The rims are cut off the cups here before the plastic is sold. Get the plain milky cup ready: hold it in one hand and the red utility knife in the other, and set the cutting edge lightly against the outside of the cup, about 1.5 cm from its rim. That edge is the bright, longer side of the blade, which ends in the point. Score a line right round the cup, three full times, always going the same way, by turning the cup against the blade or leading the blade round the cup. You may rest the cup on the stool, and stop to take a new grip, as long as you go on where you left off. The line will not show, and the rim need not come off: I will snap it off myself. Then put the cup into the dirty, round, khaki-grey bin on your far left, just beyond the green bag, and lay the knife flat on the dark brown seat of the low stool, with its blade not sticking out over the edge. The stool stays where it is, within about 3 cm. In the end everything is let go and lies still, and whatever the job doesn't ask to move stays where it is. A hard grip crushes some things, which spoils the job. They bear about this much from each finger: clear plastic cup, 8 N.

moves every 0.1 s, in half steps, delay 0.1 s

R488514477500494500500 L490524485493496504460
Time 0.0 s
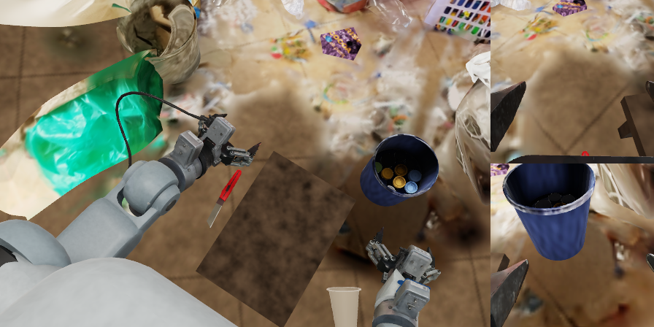C573 R583744288534559573591498459101e532684147 L498738348556555562575499434102e397688233

R476528454498486501500 L481546469486492511460
R474538443496486500500 L482552464484492512460e491496501
R474536443496486500500 L485550465485492510469e485494510
R469538442497484502500 L478556462484492512481
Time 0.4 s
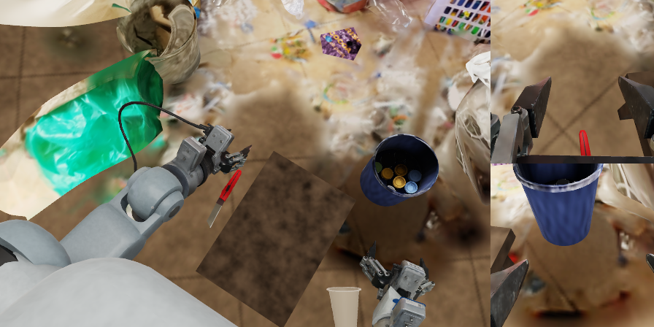C573 R579748281528560575594499466101e534678141 L495746343549564560578498438056e397688232

R475538445497486502500 L481552462483492511491
R474538443496486500500 L484552463483492511500e495500508
R472536440496486500500 L481556462484490512500e491500515
R474536443497486502500 L483550466486494511500
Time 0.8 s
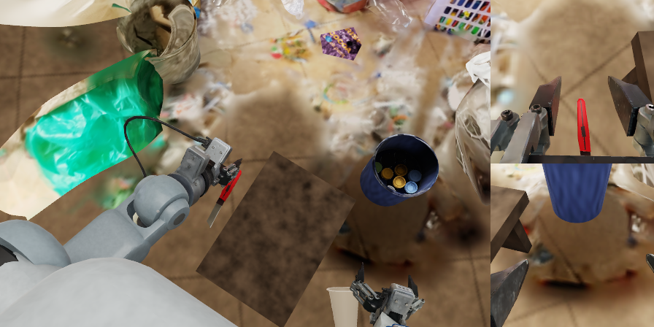C573 R573754271519561577597499476101e537670134 L490756336539574555583498444043e397688232

R475536445497486502500 L485550465485492510500
R475538440496484500500 L481554465484490512500
R474538443496486500500 L483552466484494512500e469498557
R474538443496486500500 L482550467484494512500e477500554
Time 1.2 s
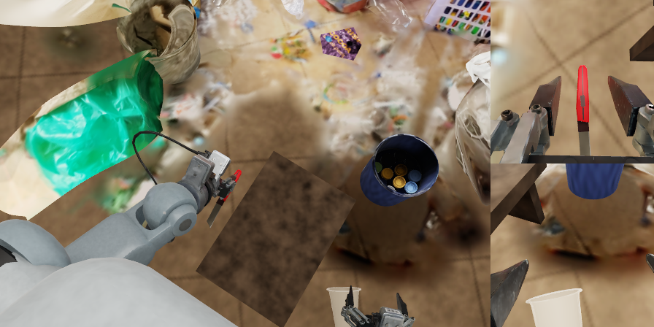C573 R568761260511562578599500487101e539664129 L486767329530583548586498450043e395688236

R471536442497486502500 L483550468486492511500
R472536444497488502500 L485546469487494510500
R483524466497492499500 L492530479492496505500e493500530
R485518472497492499500 L497512492e483496537
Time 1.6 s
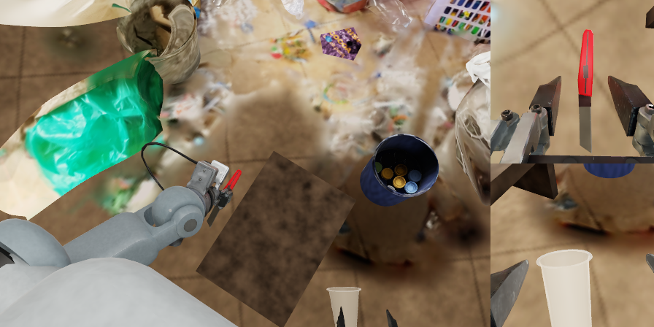C573 R563767251504563577600500495101e541660127 L483776323521589541589500454043e393689243

R486516473498492501500
R485520469497494502500
R488516477498494501500 Le483494537
R488512481 Le478490549
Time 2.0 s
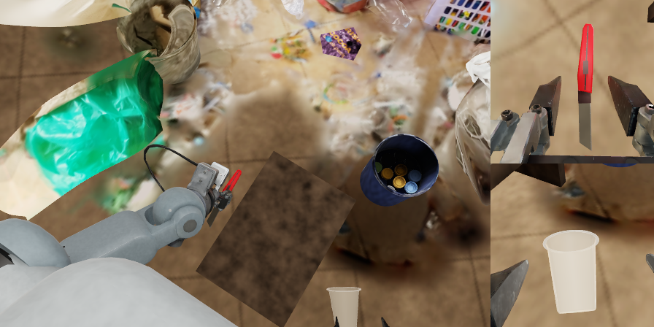C573 R561769246500564577600500500101e542658126 L483777322521589540589500454043e391688247

R491512482498496501500
R491510482
R493510485498496501500 Le482488547
R490510485 Le476484560
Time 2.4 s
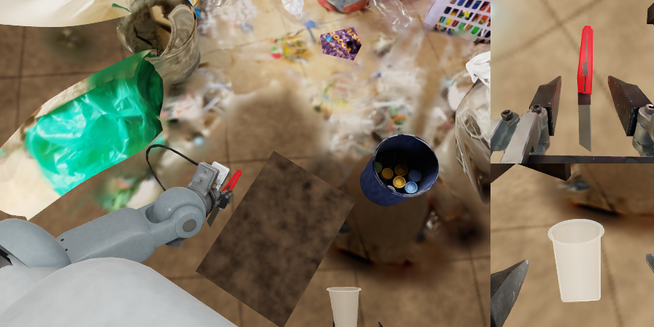C573 R559771244498564577600501502101e543657126 L483777322521589540589500454043e389687252

R493508488500496500500 L496498505
R496504493
R499504494 Le491492527
Le491492527
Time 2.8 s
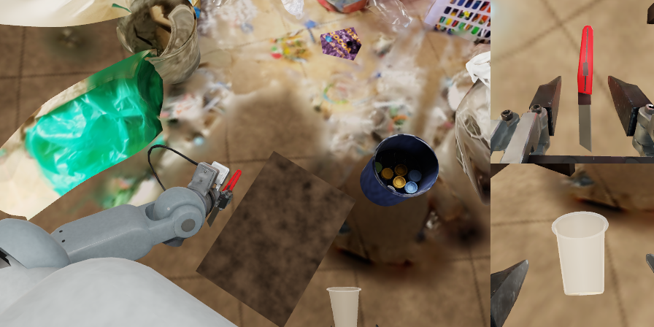C573 R558772242497564577600501504101e543657126 L483777322521589540589500454043e387685258

hold
hold
hold
hold
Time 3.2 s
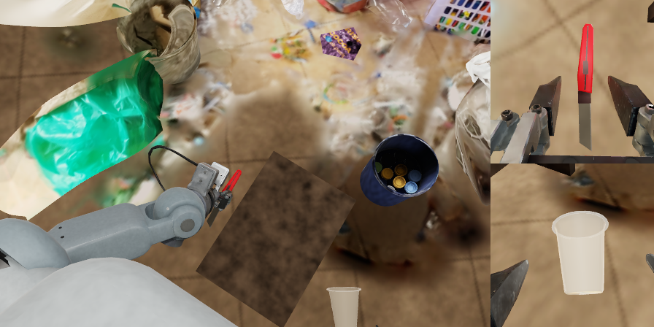C573 R558772242496564577600501504101e543657126 L482777322521589540589500454043e386685260

hold
hold
hold
R498524515 L505522504
R495550534 L509546506500502500500
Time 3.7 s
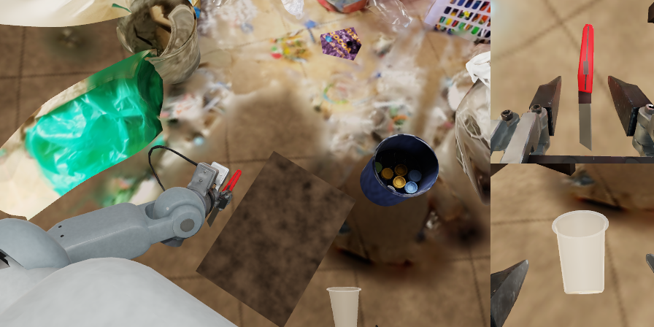C573 R558773242496564577600501504101e543658127 L483777323521589541589500454043e386685261

R497558540500500500486 L508558505e515508535
R500552531500500500486 L505554504499502503500e513504539
R502538518500502500489 L501538506
R501532513500502500486 L502530503
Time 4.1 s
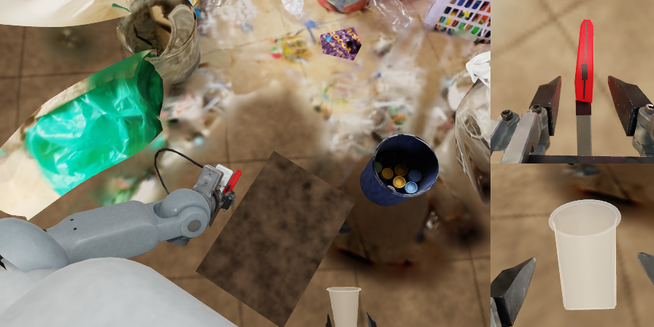C573 R557784248496564577600501505088e542668133 L484787324521589541588501453043e389686266

R500528512500500500489 L503524501
R503524512500500500492 L504522500e504500518
R502520511 L504518500e502498522
R501514509 L499512503
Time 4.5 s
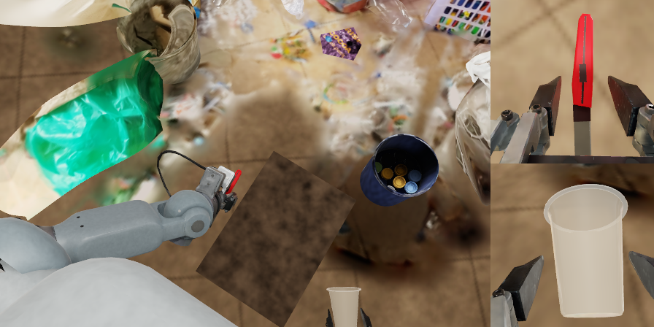C573 R557788250496564576600501505077e541671136 L485790324521589540588500453043e390687268

R500506504 L498514501
L498516501
L500518500
L504516500e504500514
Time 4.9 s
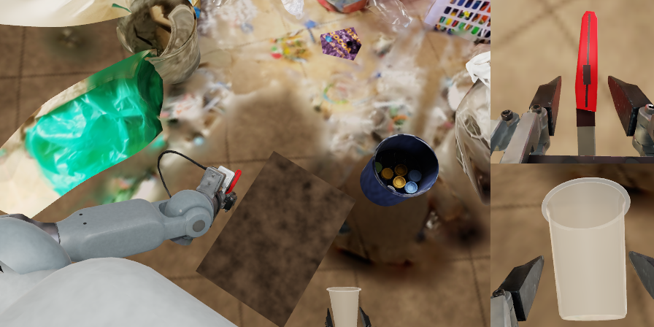C573 R557789250496564576600501505077e541672137 L485793325521589541588501453043e391687270

L503514498e502498515
L498508501
L496504500
hold
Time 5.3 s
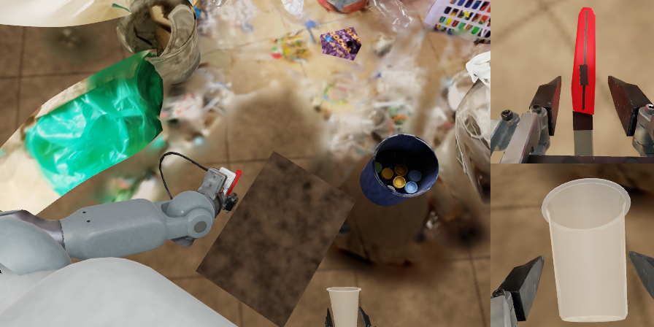C573 R557789250496564577600501504077e541673137 L486795325521589540588501453043e392687272

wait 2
R501500502 L498504501
R502500503 L498506501
R502500503500500500484 L500504500499502498460
R500500500500500500484 L502500499499502498460
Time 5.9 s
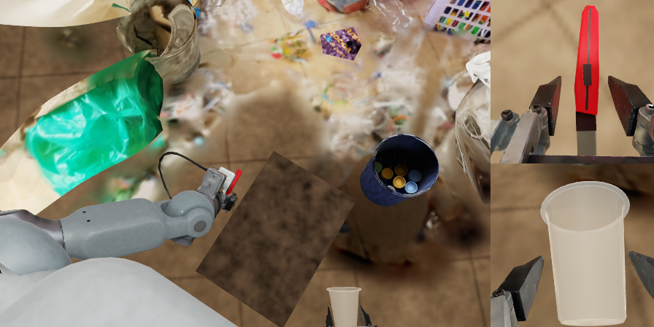C573 R557789251496564577600501504075e541673137 L485795325521589540588500453037e391687272

R499502498500500500488 L500500500500500500469
L503500498500500500479
L503500498500500500479
L502500499500500500479
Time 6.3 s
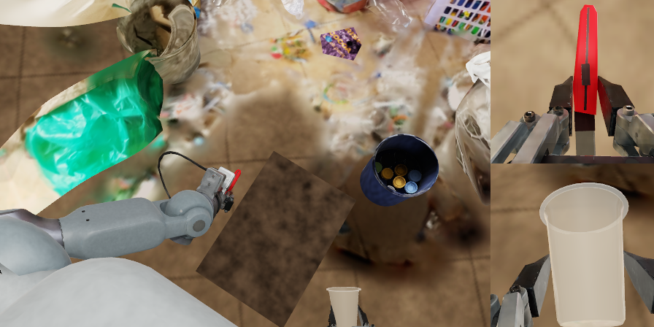C573 R557789251496564577600501504064e541672136 L485796325521589540588500452022e390686273

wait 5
R501460497493510511500 L500456500500516500490
R501420497486520523500 L498412501500532500490
R497392514489522524500 L501384506502538499490
R495388529490522522500 L507382500501538497490
R492400529490522525500 L509390499500538496490e448414579
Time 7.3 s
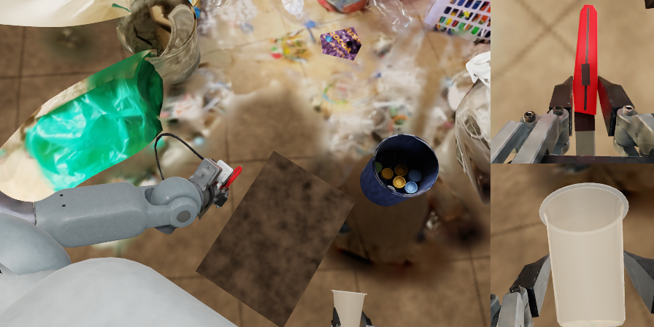C573 R557777249496572570598516489064e540666131 L484780325528590534576501435022e382677281

R494406532490522525500 L507398503501540497490e456404589
R494412532490524522500 L504412500502542499490
R491412534490524522500 L506422491499542498490
R489418535489522524500e491512508 L507436484500540500490
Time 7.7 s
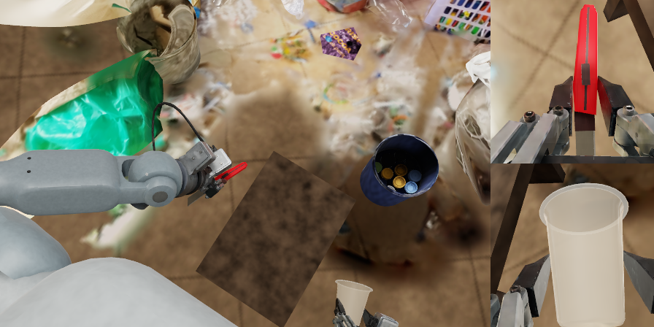C573 R554762253493578562590532470064e537663129 L485762324538589525555500416022e374660295

R491424539490522522500e539506509 L510444482502540499490e491428550
R493434542490522522500 L516462464500542500490e501444547
R485444540489520524500 L517474463502540499490
R483454544488520522500e580512535 L522486449499540498490
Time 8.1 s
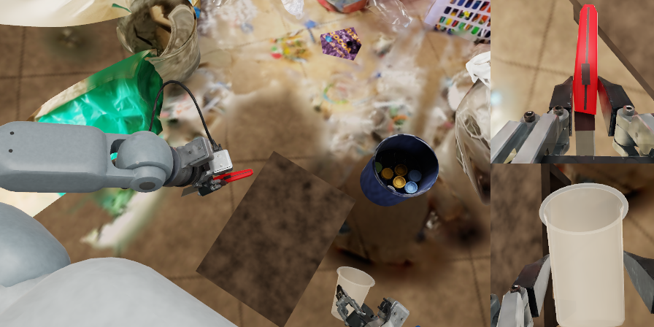C573 R552750259489582556575544451064e542665131 L487752320543589513528501404022e372648304

R481460545488520522500e557528542 L521494447498540501490
R480466548489520524500 L524496445498540501490
R482470551489522524500 L529494444500540500490e525498532
R481474552489524524500e530544559 L526496444500540500490e528496534
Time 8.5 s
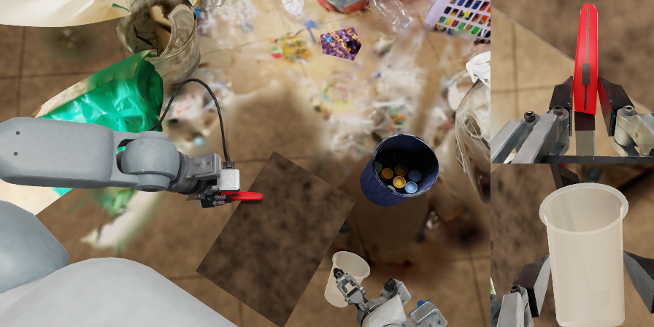C573 R547744266482585549558549435064e552671140 L491751309545589500500500400022e375648308

R481478552489524524500e551530560 L526494444500540500490
R484482546486522523500 L528494443499540498490
R479484546487522525500 L527496445497540499490
R480486550488524526500e530528564 L526498446498540501490
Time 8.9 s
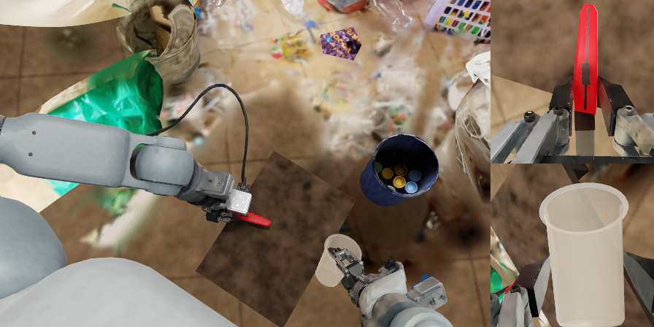C573 R542740276473586543533550420064e557681154 L497750296543589485467500406022e382649314

R480488548485524526500e536520562 L524500452500538500490
R485492544484522524500 L522502449500538500490
R478492549487522525500 L520504450500540500490e553506536
R478496549487524525500e514518557 L522504449499540498490e557506538
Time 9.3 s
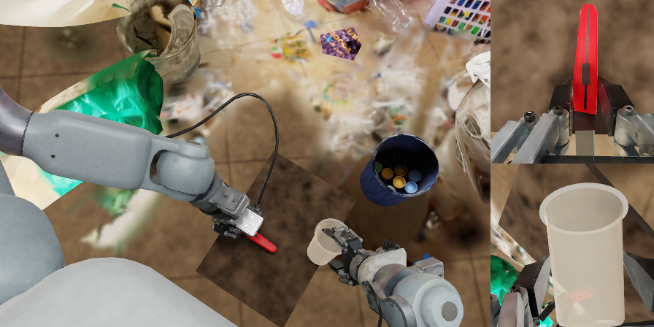C573 R538739284465585540512546412064e560686165 L501750287538589476445500416022e389652319

R476496548485524526500e526510552 L520506452500540500490
R482500547485524526500 L518506453498540501490
R477502547485524526500 L520504452498540501490
R477504547485524526500e505512549 L519508455501540502490
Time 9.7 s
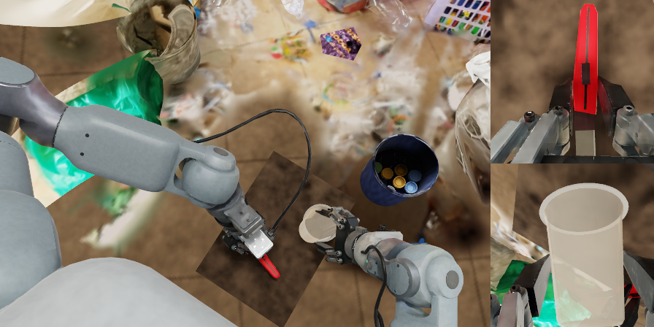C573 R533739294456581538488536408064e561690176 L505751277529589465423500436022e402654325

R477502547485524526500e510508546 L520510452500540500490
R482504547485524526500 L517526456500540500490
R476504548486524527500 L515542460501540502490
R478510549485524526500 L507538477501522502490
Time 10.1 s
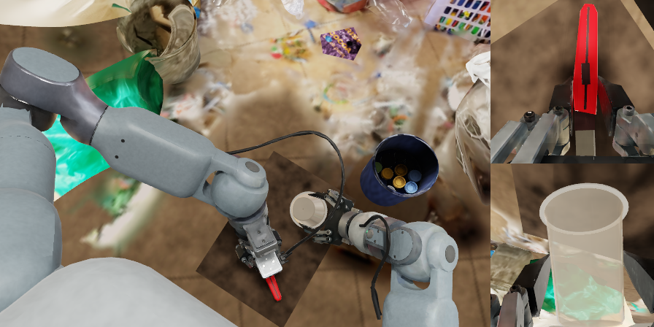C573 R528740303447576538467522408064e559693185 L510755267518589458408501461022e415657329

R480514548485524526500 L500526496
R487510529491514515500 L495514503
R493514523493510511500 L494506499
R493516523493512511500 L499504498
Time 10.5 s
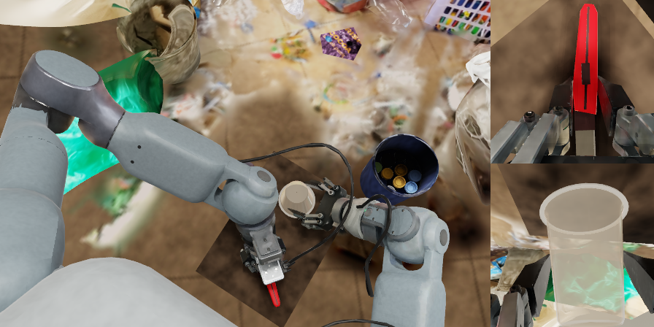C573 R524743310441572538453509412064e554696192 L510759266516589458406500466022e421659329

R491518524494512513500 L499504498
R494516520496510509500 L499504498
R496512517497508507500 L498504497
R497506514497506507500 L498504497
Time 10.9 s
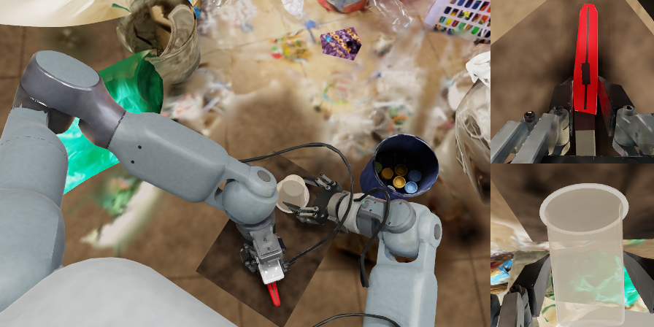C573 R522747314439569539447502415064e551697196 L510759266516589458406500466022e421660329

R501506509 L498502497
R504508507
R504508502
R502506503
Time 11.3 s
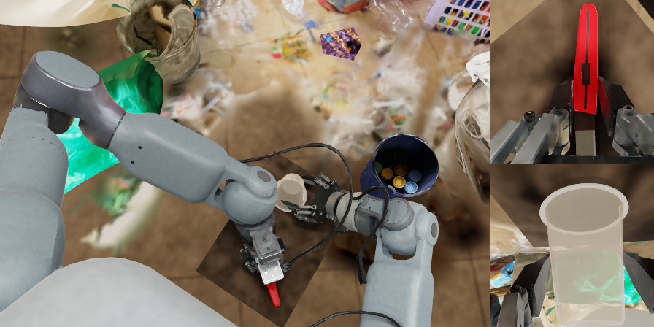C573 R522749315438568539446499416064e550698197 L510760266516589458406500466022e421660329

R502504503
hold
hold
hold
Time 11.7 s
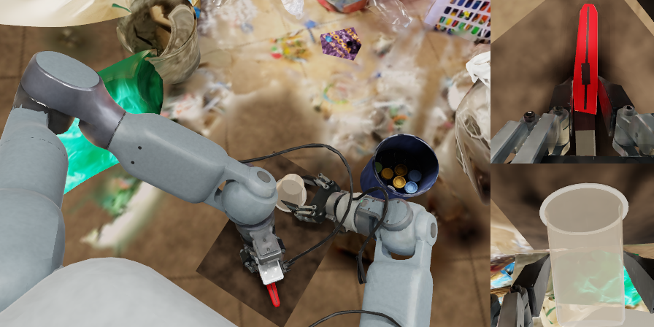C573 R522750315438568540446500416064e549698197 L510760266515589458406500466022e421660329

hold
R503498501500500500518 L500500500498500501523
R503498501500500500518 L500500500498500501523
R501498502502500499514 L500500500500500500520
L500498500500500500506
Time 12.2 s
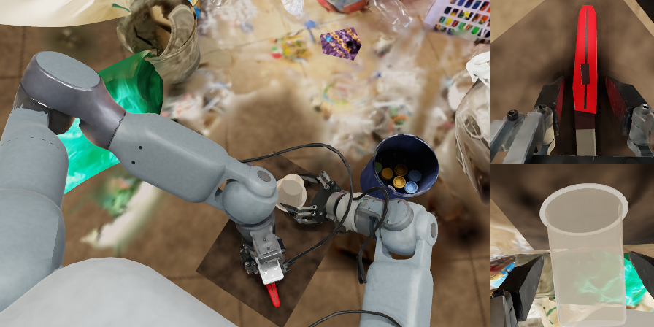C573 R522750315438568540446500416079e550698197 L510760265515589457406500466040e421660329

hold
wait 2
R526472481506492491500 L496478512
R553444464514482482500 L492456521
R565438464520478476500 L497446533503500498540
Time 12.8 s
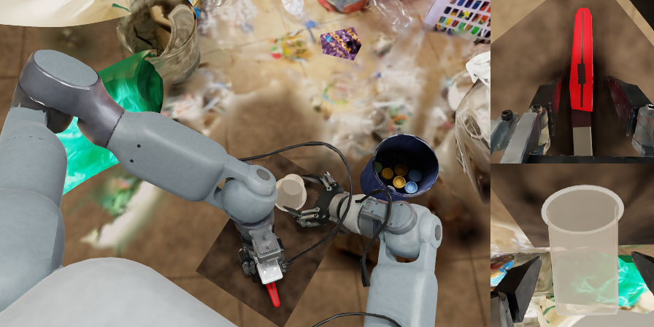C573 R527746312440570539451507413081e553696194 L509756267515589457406499466043e420658330

R554446469520476476500 L497446530504502500540
R545456470520476476500 L498448534507502500540
R544460473519476474500 L501450539510502501529
R534468472519476474463 L499452540511504503517
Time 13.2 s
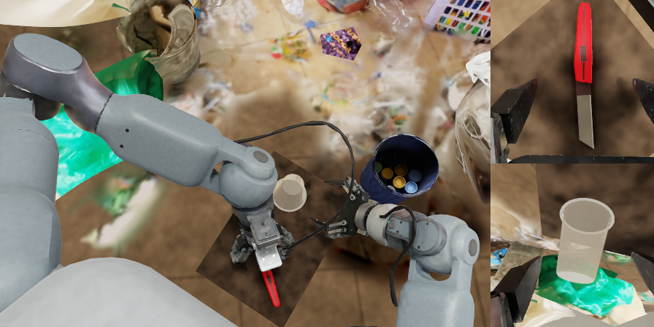C573 R536737306445574540467525409081e562692187 L508747273514591460405500467088e418652333

R527474471520474476463 L502452541513504502508
R513482471520476476472 L504452545514504503500
R506488472520476476491e531468452 L501452544514504503500
R491494470520474476500e530468450 L507456545514504500500e507474512
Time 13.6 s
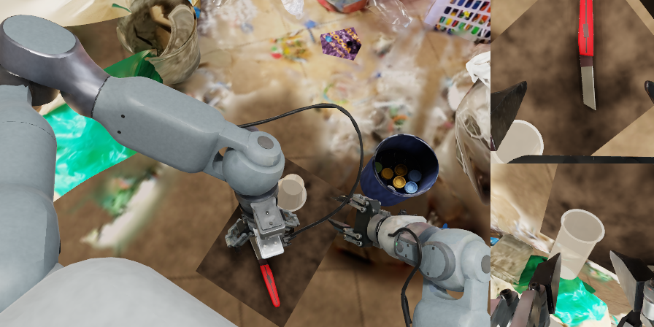C573 R542733300452577542489542410046e567688180 L507738281510594467405499470100e419646336

R487502468519474474500 L507458545514504500500e509474511
R475502468518474477500 L513466551514502503500
R477502470520476478500 L519470554517504504500
R478502469520476478500 L526480557517504504500
